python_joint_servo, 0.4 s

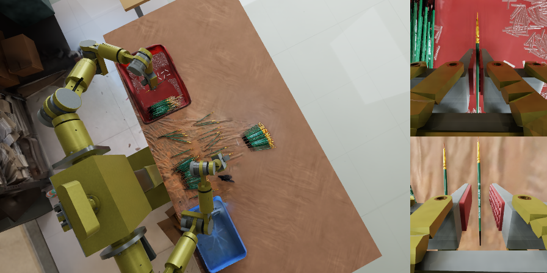R joints -55 105 -151 80 12 -103 -112, 507 -103 44, 25 -1 -97, -7 -100 -1, 21. L joints -118 -43 131 -119 -65 109 119, 326 468 75, -20 -2 -98, -13 99 1, 3. Camera 426 -26 1287, 4 7 -100, 89 -46 0
right.servo_j([-0.953, 1.833, -2.643, 1.394, 0.205, -1.805, -1.953])
right.gripper.move(0.021)
left.servo_j([-2.056, -0.742, 2.295, -2.086, -1.136, 1.902, 2.085])
left.gripper.move(0.003)

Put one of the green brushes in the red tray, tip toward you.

right.servo_j([-0.948, 1.829, -2.648, 1.380, 0.213, -1.793, -1.951])
right.gripper.move(0.020)
left.servo_j([-2.054, -0.732, 2.303, -2.080, -1.137, 1.884, 2.089])
left.gripper.move(0.000)
